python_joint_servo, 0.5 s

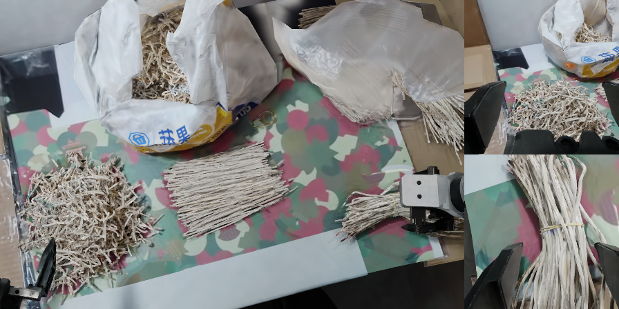R joints -3 -64 4 21 6 -10 74, 192 -284 35, 11 45 -88, 97 -24 -1, 61. L joints 1 27 57 -32 -16 53 -69, 237 276 183, 89 -37 -28, -37 -93 6, 81. Camera 80 22 989, 26 -6 -97, -21 -98 0
right.servo_j([-0.056, -1.109, 0.076, 0.363, 0.111, -0.169, 1.287])
right.gripper.move(0.061)
left.servo_j([0.025, 0.477, 1.000, -0.557, -0.272, 0.928, -1.199])
left.gripper.move(0.081)

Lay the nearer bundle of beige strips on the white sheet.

right.servo_j([-0.064, -1.074, 0.106, 0.374, 0.086, -0.169, 1.254])
right.gripper.move(0.001)
